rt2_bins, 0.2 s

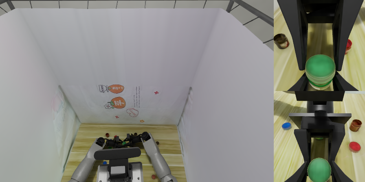R 484 22 97, -1 90 -44, 100 1 0, 35. L 484 34 65, 1 -91 -42, -100 -2 1, 34. Camera -62 -65 1332, 69 -3 -72, -6 -100 -1

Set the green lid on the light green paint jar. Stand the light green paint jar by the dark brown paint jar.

0 128 129 126 113 129 128 173 128 128 128 128 128 128 173
